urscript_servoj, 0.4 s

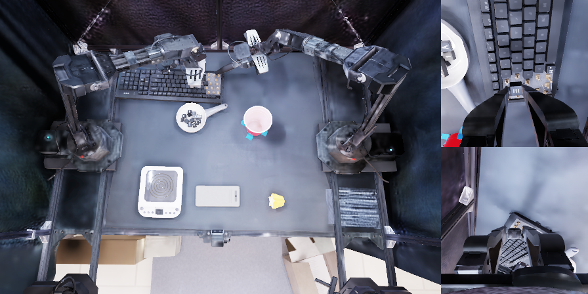R joints -48 15 14 -146 -38 86, 313 -81 99, 10 55 -83, -90 -31 -31, 23. L joints 32 23 -5 0 70 -147, 241 73 93, 2 -1 -100, 100 -4 2, 14. Camera -254 -15 1004, 25 1 -97, 1 -100 -1
servoj([-0.8309, 0.2669, 0.2408, -2.5517, -0.6620, 1.4993]) # right
rq_move(158) # right
servoj([0.5605, 0.4081, -0.0797, 0.0044, 1.2204, -2.5704]) # left
rq_move(196) # left

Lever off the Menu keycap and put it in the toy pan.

rq_move(255) # right
servoj([0.4189, 0.1958, 0.3254, 0.0015, 1.0595, -2.7087]) # left
rq_move(255) # left
